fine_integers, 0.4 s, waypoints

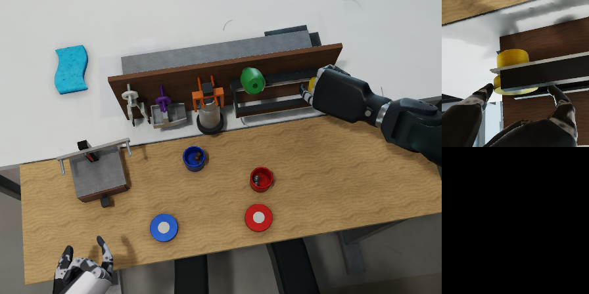R 566 -198 128, 69 -7 -72, 19 98 9, 67, tips 6 84 175, 8 167 186, -6 95 121, -25 98 124, -43 98 120. L 309 287 161, 92 21 -34, 21 -98 -3, 43, tips 4 110 164, 5 176 168, 14 112 108, 34 115 106, 51 120 104. Camera 182 60 1021, 31 -4 -95, -13 -99 0
56637,-19825,12827,2641,23637,131,6740,620,8377,17534,770,16663,18648,-637,9452,12069,-2455,9787,12378,-4289,9830,11981,30861,28683,16126,-24423,-2345,-17146,4309,418,10982,16427,496,17560,16780,1380,11211,10806,3439,11525,10597,5127,11960,10434

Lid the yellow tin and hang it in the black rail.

57452,-20675,13251,998,24472,2388,8368,614,8056,17580,767,17278,18482,-637,9452,12069,-2455,9787,12378,-4289,9830,11981,30836,28673,16133,-24481,-2368,-17096,4830,421,11128,16395,500,17466,16786,1377,11213,10795,3438,11526,10594,5126,11961,10431
